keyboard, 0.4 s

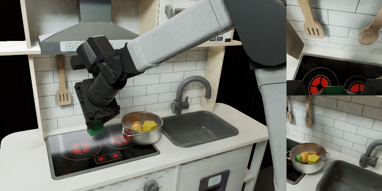R -113 321 564, -40 68 61, 83 -1 56, 33. Camera 394, 2 38 92, 100 -5 0

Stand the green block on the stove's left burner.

> a7 f26 s16 k1 q3 l2 x33
